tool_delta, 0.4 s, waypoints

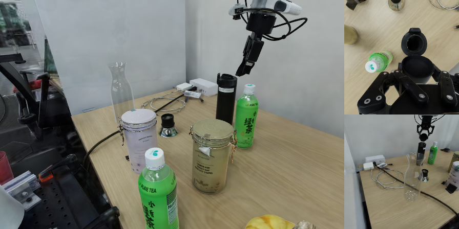R 235 162 645, -21 98 5, 21 -1 98, 64. Camera 394, -2 44 90, 100 5 0

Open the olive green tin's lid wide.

R500501504500501499523
